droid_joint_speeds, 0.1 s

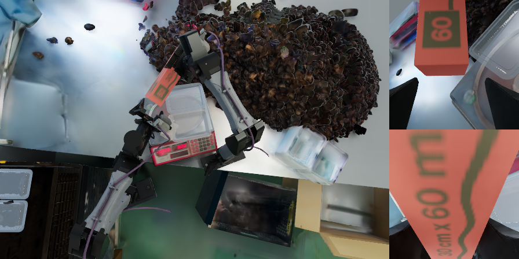R joints 10 94 99 -60 -5 62, 388 -119 272, 55 18 -81, -61 -58 -54, 60. L joints -41 57 31 18 2 34, 282 4 240, 73 -67 -13, -62 -56 -56, 87. Camera 12 10 1070, 16 -15 -98, -35 -93 9

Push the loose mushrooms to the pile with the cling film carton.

[0.00, 0.00, 0.00, 0.00, 0.00, 0.00, 0.78, -0.01, 0.52, 0.24, 0.21, -0.05, -0.04, 0.00]
